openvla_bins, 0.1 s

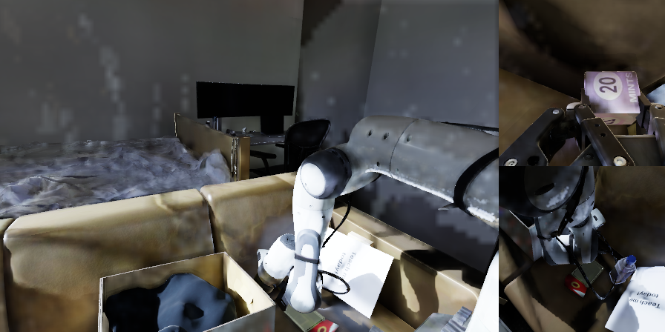R 6 506 903, -36 80 47, -50 26 -83, 45. Camera 470, 2 -96 -29

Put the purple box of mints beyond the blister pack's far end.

137 125 130 128 139 132 126
